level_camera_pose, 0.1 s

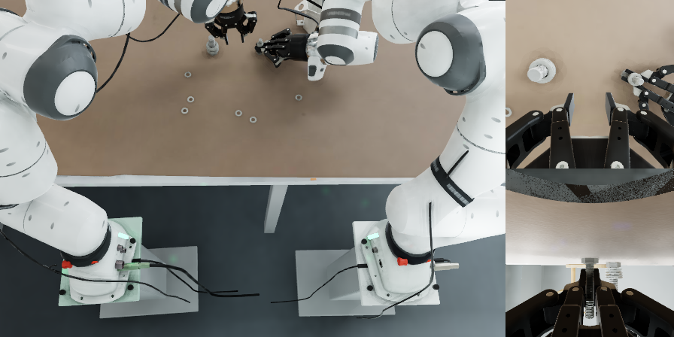R 37 960 778, -85 41 33, -36 1 -93, 10. L -37 896 754, 9 99 11, 99 -10 8, 41. Camera 985, 1 93 37, 100 -2 0
R509740444415541533464501407010 L491724438509599511599490508041

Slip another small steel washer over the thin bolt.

R509742444415543532465500406000 L479725432508599506599492508042
